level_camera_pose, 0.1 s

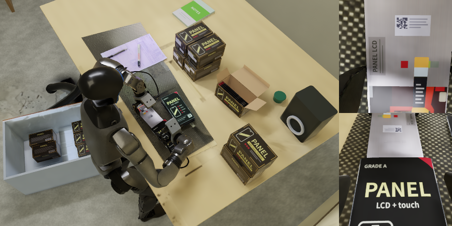R -14 1202 639, -58 42 69, 77 1 64, 82. L -108 1221 748, 19 95 -26, -75 -2 -66, 72. Camera 1239, 1 86 51, 100 -1 0
R496800410442542569577501564082 L473805437519595474425498434072

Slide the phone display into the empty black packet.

R496800410442542569577501564078 L473805437519595474425498434031
